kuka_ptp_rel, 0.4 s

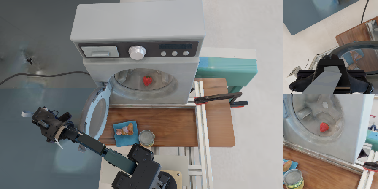R joints 65 6 -9 0 88 -1, 147 305 303, 1 6 -100, 90 -43 -1, 0. Camera -2 0 923, 41 10 -91, 5 -99 -9

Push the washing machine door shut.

PTP_REL {A1 0.23, A2 0.51, A3 -1.15, A4 -0.01, A5 0.86, A6 -0.03}
